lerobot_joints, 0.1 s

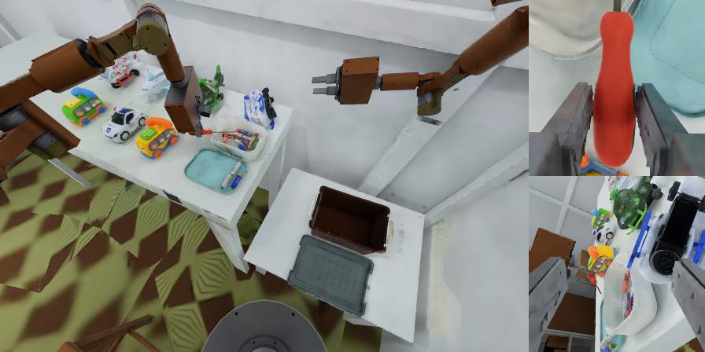R joints -133 -83 87 -92 -74 76 -88, 787 -151 164, 22 95 -21, 37 -28 -89, 47. L joints -6 67 -29 -84 -80 102 14, 673 198 94, -1 -5 -100, -100 -6 1, 19. Base. Head 0 57. Camera 216 0 552, 54 1 -84, 1 -100 0
{"right_j1.pos": -133.0, "right_j2.pos": -82.6, "right_j3.pos": 87.4, "right_j4.pos": -92.1, "right_j5.pos": -73.7, "right_j6.pos": 75.9, "right_j7.pos": -87.5, "right_grip.pos": 56, "left_j1.pos": -5.7, "left_j2.pos": 67.3, "left_j3.pos": -29.1, "left_j4.pos": -83.7, "left_j5.pos": -79.7, "left_j6.pos": 102.1, "left_j7.pos": 14.3, "left_grip.pos": 22, "forward.pos": 0.0, "left.pos": 0.0, "turn_left.pos": 0.0, "pan.pos": 0.0, "tilt.pos": 57.2}

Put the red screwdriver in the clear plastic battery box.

{"right_j1.pos": -133.0, "right_j2.pos": -82.6, "right_j3.pos": 87.4, "right_j4.pos": -92.1, "right_j5.pos": -73.7, "right_j6.pos": 75.9, "right_j7.pos": -87.5, "right_grip.pos": 54, "left_j1.pos": -8.3, "left_j2.pos": 71.5, "left_j3.pos": -27.0, "left_j4.pos": -75.1, "left_j5.pos": -80.5, "left_j6.pos": 100.2, "left_j7.pos": 33.7, "left_grip.pos": 0, "forward.pos": 0.0, "left.pos": 0.0, "turn_left.pos": 0.0, "pan.pos": 0.0, "tilt.pos": 57.2}
